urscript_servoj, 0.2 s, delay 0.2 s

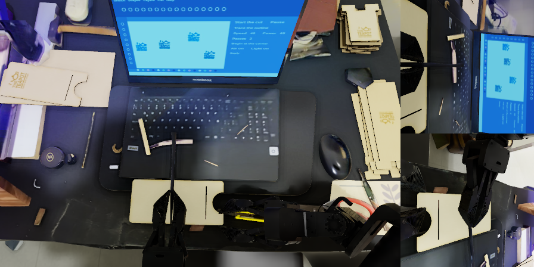R joints 13 -32 41 -97 16 0 41, 151 16 35, -2 78 -63, 100 3 1, 25. L joints 8 22 -79 -52 15 -58 68, 196 136 37, 96 3 -29, 3 -100 0, 8. Camera 153 30 716, 27 7 -96, 6 -100 -6
servoj([0.2312, -0.5651, 0.7138, -1.6956, 0.2782, -0.0073, 0.7084]) # right
rq_move(188) # right
servoj([0.1414, 0.3834, -1.3706, -0.9099, 0.2686, -1.0162, 1.1940]) # left
rq_move(233) # left

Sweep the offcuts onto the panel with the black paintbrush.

rq_move(205) # right
servoj([0.1460, 0.6077, -1.4035, -1.4194, 0.3815, -0.7139, 1.2253]) # left
rq_move(255) # left
